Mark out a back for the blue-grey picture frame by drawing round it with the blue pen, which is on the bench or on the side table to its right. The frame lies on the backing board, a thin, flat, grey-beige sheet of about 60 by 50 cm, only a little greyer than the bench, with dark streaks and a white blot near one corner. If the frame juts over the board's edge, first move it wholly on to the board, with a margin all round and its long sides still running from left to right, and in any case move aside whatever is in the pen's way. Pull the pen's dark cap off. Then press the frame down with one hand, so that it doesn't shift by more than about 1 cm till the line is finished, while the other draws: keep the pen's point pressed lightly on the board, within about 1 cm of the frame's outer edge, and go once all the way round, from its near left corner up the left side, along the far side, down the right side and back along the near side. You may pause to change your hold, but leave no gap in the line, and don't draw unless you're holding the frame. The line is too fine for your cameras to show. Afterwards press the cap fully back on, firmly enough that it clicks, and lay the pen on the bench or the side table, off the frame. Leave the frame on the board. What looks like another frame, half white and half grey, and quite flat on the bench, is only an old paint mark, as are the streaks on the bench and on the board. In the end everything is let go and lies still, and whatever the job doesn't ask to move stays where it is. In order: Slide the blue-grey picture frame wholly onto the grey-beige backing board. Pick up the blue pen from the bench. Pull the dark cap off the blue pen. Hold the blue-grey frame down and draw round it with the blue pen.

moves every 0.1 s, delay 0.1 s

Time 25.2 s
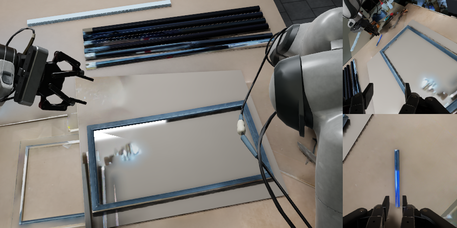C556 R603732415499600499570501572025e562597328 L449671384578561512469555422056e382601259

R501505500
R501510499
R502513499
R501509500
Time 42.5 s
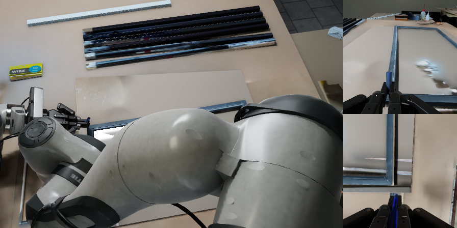C556 R442721328504600497519497402009e525583283 L435731399591538516517499402009e377643285

R498517501
R499510500
R498504500
hold
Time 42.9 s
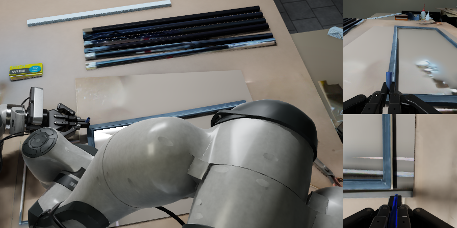C556 R442729328505600497518496402009e519587285 L435731399591538516517499402009e377643285

R498499500
R498499501
R498499501
hold
hold
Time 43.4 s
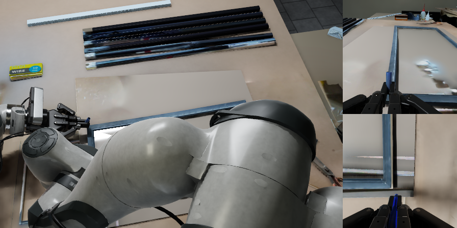C556 R441729328504600497517496402009e519588285 L435731399591538516517499402009e377643285

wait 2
R500502500 L501505500
R499505499 L502510501
R499510499 L502511501
R499513500 L500509502
R500511500 L499507501
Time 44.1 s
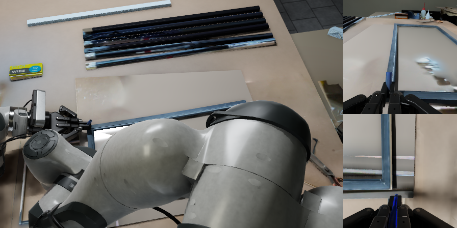C556 R441732327505600497517496402009e518589285 L436735399591538516517499402009e377644286

R499507500 L499509501
R499503500 L499511501
R499503500 L499513501
R500502500 L499513501
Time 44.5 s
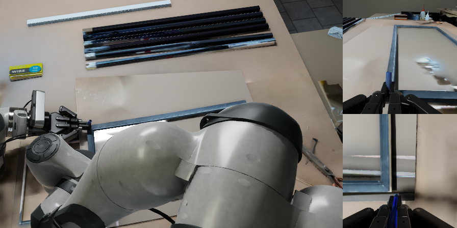C556 R441734327505600497517496402009e517590286 L436735399592537516517499401009e377645286

L499513501
L499513501
L499513501
L499513501
L499513501
L499513501
L499513501
R500501500 L499513501
R500502501 L499513501
R500502501 L499513501
R500502500 L499513501
R499502500 L499513501
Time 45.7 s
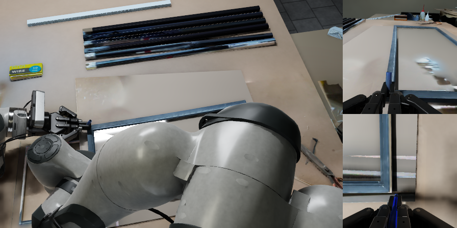C556 R441735328504600497517496402009e516591286 L436735399592536516517499401009e377646286

R499503500 L499513501
R499503500 L499513501
R499503500 L499513501
R499502504 L499513501
R498502507 L499513501
R497501512498500499491 L499513501
R497502515497500498491 L499513501
R497504516497500498491 L499513501
R496503514498500499491 L499513501
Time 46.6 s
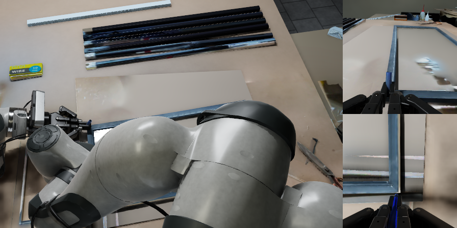C556 R440735332505600494517493402009e515593288 L436735399592536516517499401009e377646286

R496504513498500499491 L499513501
R497503516497500498491 L499513501
R497502516 L499513501
R497502516 L499513501
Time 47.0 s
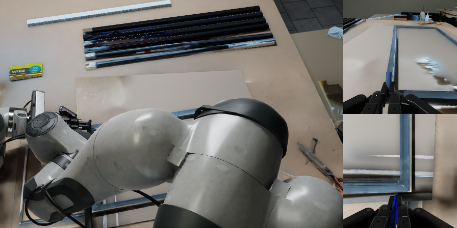C556 R439735338507599490517489402009e514596292 L436735399592536516517499401009e377646286

R497502513 L499513501
R498502513 L499513501
R498504515 L499513501
R498505515 L499513501
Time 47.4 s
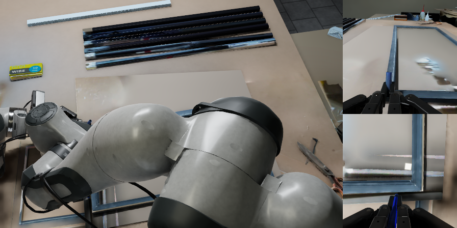C556 R438735343507599490517489402009e513598294 L436735399592536516517499401009e377646286

R498504515 L499513501
R498504516 L499513501
R498502516 L499513501
R498500516 L499513501
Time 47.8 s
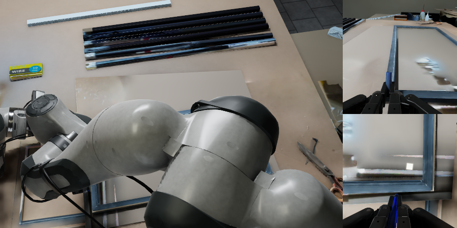C556 R437735348507599490517489402009e512600296 L436735399592536516517499401009e377646286

R498501515 L499513501
R498502514 L499513501
R497502513501500500491 L499513501
R497502514503500500491 L499513501
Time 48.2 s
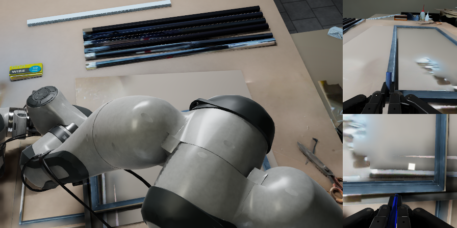C556 R437735354507599490517489402009e511603298 L436735399592536516517499401009e377646286

R498501514504500500491 L499513501
R498502514504500500491 L499513501
R498502514504500500491 L499513501
R498503514504500500491 L499513501
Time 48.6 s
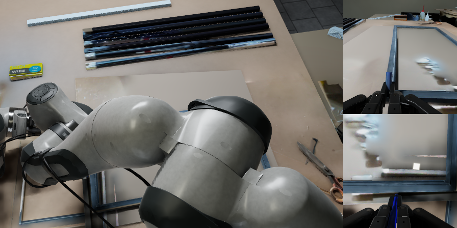C556 R436735359506600494517493402009e510604299 L436735399592536516517499401009e377646286

R498504514504500500491 L499513501
R498502514504500501491 L499513501
R499501514504500501491 L499513501
R500498512504500500491 L499513501
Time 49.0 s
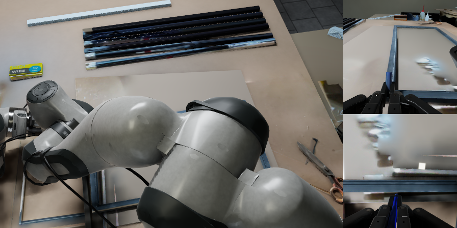C556 R435735363505600498517497401009e510605299 L436735399592536516517499401009e377646286

R499498516505500500491 L499513501
R499501517505500500491 L499513501
R498504508 L499513501
R498504510503500500491 L499513501
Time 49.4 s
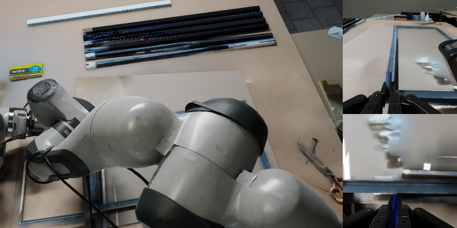C556 R434735368505600503517502401009e509606299 L436735399592536516517499401009e377646286

R498503511503500500491 L499513501
R499502511503500500491 L499513501
R499502510503500500491 L499513501
R499502510 L499513501
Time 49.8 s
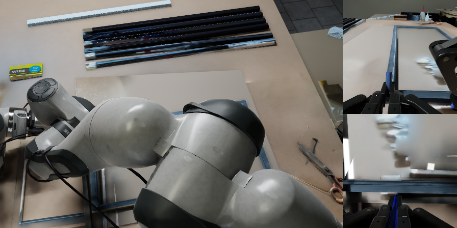C556 R434735371504600506517505402009e508607300 L436735399592536516517499401009e377646286

R499501507 L499513501
R499500508502500500491 L499513501
R500502508 L499513501
R500502507502500500491 L499513501
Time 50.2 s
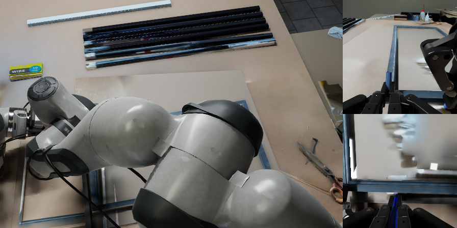C556 R433735374503600508517507402009e508608300 L436735399592536516517499401009e377646286

R500502504 L499513501
R500504503 L499513501
R501504502 L499513501
R500504502 L499513501
R501504502 L499513501
R501503502 L499513501
R501503502 L499513501
R501503502 L499513501
R501503502 L499513501
R501503502 L499513501
R501503502 L499513501
R501502502 L499513501
R500498502 L499513501
R500493502 L499513501
R500492502 L498504500
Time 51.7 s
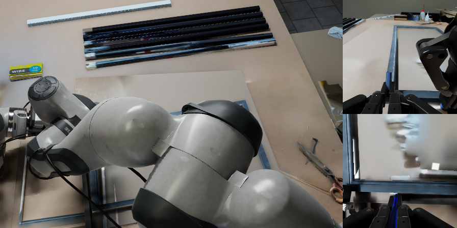C556 R433735375503600509517508402009e508608300 L436735399592536516517499401009e377645286

R501492500 L497495500
R502497500500500498491 L479486486
R502499500499499498491 L463477471
R501500500 L460481448500499499491
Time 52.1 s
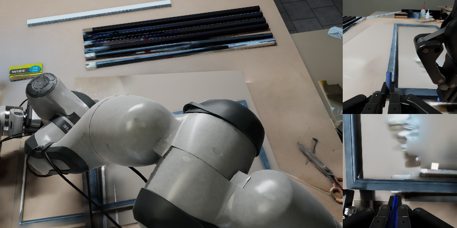C556 R433733375504600508518507402009e508608300 L430732396591539516517499402009e376642283

R500500500498500499491 L471491437501498500491
L500500432
R500500499498500499491 L516499431500498502491
R500500499498500499491 L539499447
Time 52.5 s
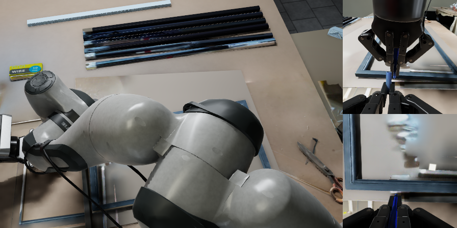C556 R433733375505600506518505402009e508608301 L422729367590539518519499402009e369630262

R500500498497500499491 L549500464
L548503484500499500491
R500500499498501499491 L538506492
R500501498498501498491 L520506497
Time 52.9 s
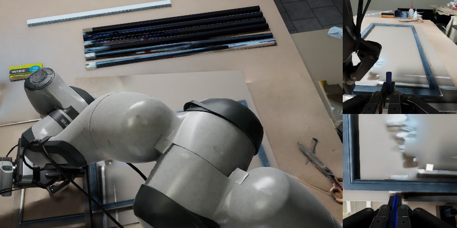C556 R433733374506600503518502402009e508609302 L438730356590540518520499402009e369624253

R500500498497500498491 L509509499
L501510502
R500500500498500500491 L501509502
R500502499 L500508502
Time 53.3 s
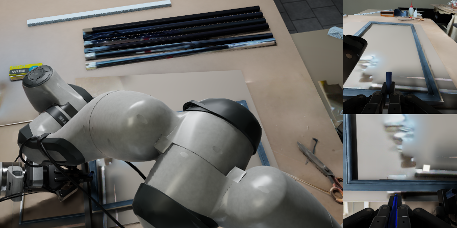C556 R433733374507600500518499402009e508610302 L442734354590540519521499402009e369626254

R500503499 L500508502
R500503500 L500508502
R500503501 L501507502
L500506501
